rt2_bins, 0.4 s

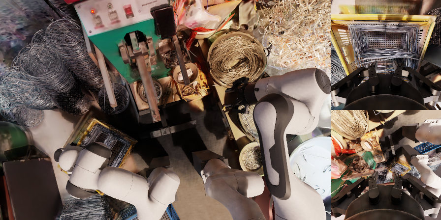R 376 -174 969, 8 43 -90, -98 19 0, 50. L 206 639 339, -11 -15 -98, 77 -63 1, 50. Camera 285 96 1752, 10 -1 -99, -15 -99 0

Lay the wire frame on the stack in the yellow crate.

1 128 128 128 128 128 128 106 128 128 128 128 128 128 104
